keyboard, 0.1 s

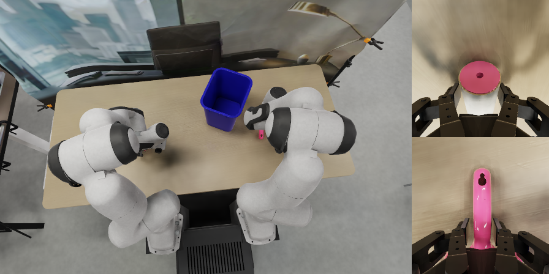R 284 1164 500, 0 100 0, -100 0 6, 32. L -383 1173 379, -57 82 5, -8 0 -100, 51. Camera 1193, -1 94 35, 100 2 0

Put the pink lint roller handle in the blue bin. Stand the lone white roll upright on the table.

R> x32 L> x41
